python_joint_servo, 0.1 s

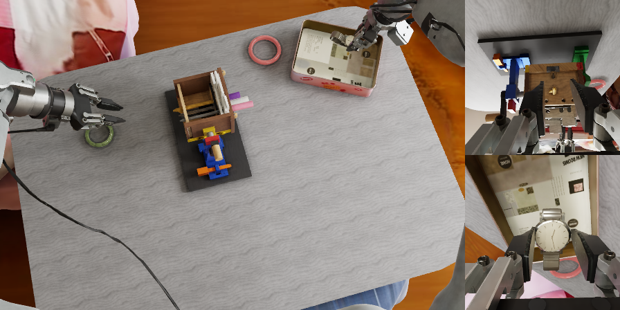R joints -137 -59 54 46 -93 23 51, 661 -372 158, 18 21 -96, -74 67 1, 37. L joints 140 62 -59 -50 92 19 -66, 607 172 198, -2 -69 -73, 100 0 -2, 24. Camera 106 63 1254, 31 -9 -95, -26 -97 0
right.servo_j([-2.396, -1.030, 0.934, 0.805, -1.627, 0.405, 0.883])
right.gripper.move(0.037)
left.servo_j([2.437, 1.086, -1.023, -0.871, 1.608, 0.327, -1.144])
left.gripper.move(0.024)

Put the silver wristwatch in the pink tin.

right.servo_j([-2.501, -1.069, 0.951, 0.692, -1.611, 0.385, 0.897])
right.gripper.move(0.000)
